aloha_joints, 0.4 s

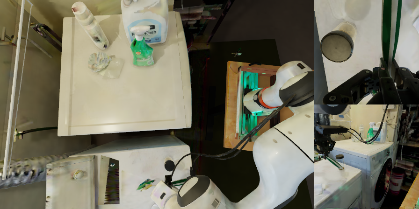R joints 36 28 10 -85 -11 119 37, 519 497 117, 8 1 -100, -22 97 -1, 12. Camera 598 254 836, 2 -17 -99, -99 -13 0
[0.635, 0.497, 0.181, -1.486, -0.195, 2.071, 0.649, 0.13]

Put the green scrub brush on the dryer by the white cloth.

[0.675, 0.683, 0.169, -1.351, -0.235, 2.102, 0.716, 0.00]
